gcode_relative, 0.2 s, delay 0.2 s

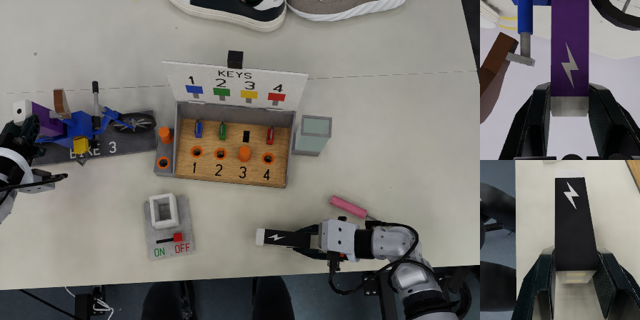R 195 -156 43, 10 86 -49, 99 -14 -3, 26. L 397 300 161, 89 -3 -46, -11 96 -26, 26. Camera 133 -46 835, 27 -1 -96, -3 -100 0

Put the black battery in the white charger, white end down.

T1 G91 G1 X-0.4 Y0.6 Z-0.2 A0.1 B0.0 C0.1 S0.0
T2 G91 G1 X1.0 Y1.2 Z3.2 A0.0 B0.0 C0.0 S0.0
